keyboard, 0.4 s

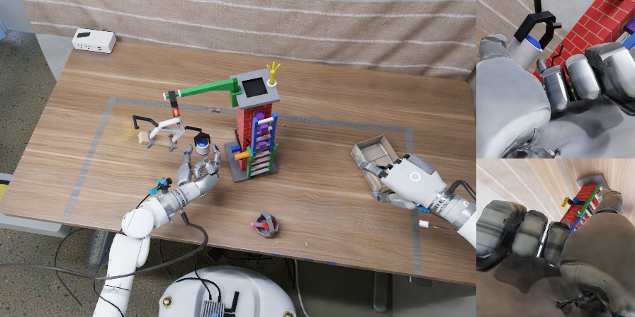R 316 840 397, -20 84 50, 46 53 -71, 59, tips -56 -129 236, -53 -199 236, -20 -143 134, 1 -143 131, 21 -149 124. L -103 958 556, -3 -28 96, 100 1 3, 53, tips -71 134 220, -70 199 221, -32 149 122, -11 151 120, 9 156 112. Camera 1116, 0 88 48, 100 0 0

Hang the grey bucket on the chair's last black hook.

R> z3 L> d1 s40 i1 q1 j2 z3
